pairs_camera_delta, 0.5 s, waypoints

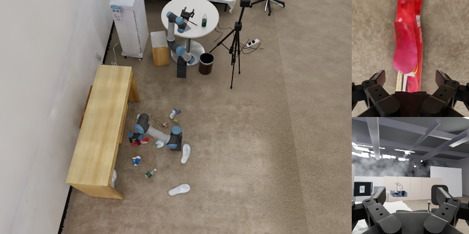R 157 -1233 2783, 36 -92 13, 92 33 -20, 85. L -490 321 3290, 25 37 89, -28 -85 44, 85. Camera 3136, 0 -45 -89

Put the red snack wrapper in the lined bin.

R: position x=+0 y=+0 z=+0 rotation rx=+0.0 ry=-0.1 rz=+0.0 grip=-1 | L: position x=+11 y=+13 z=+32 rotation rx=-0.1 ry=+0.0 rz=+0.2 grip=+1
